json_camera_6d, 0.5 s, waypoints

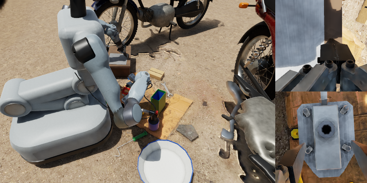R -56 49 1310, -29 45 84, 69 -52 51, 58. L -107 -342 1624, 42 66 62, 90 -25 -34, 0. Camera 1109, 0 -71 -71
{"right": {"position": [-0.056, 0.049, 1.310], "rotation": [-0.667, -0.727, 0.160, 0.686, -0.515, 0.514], "gripper": 0.058}, "left": {"position": [-0.107, -0.342, 1.624], "rotation": [0.072, -0.706, 0.705, 0.905, -0.252, -0.344], "gripper": 0.000}}

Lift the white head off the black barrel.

{"right": {"position": [-0.065, 0.059, 1.328], "rotation": [-0.667, -0.728, 0.156, 0.684, -0.516, 0.516], "gripper": 0.059}, "left": {"position": [-0.102, -0.337, 1.632], "rotation": [0.067, -0.708, 0.703, 0.904, -0.255, -0.343], "gripper": 0.000}}
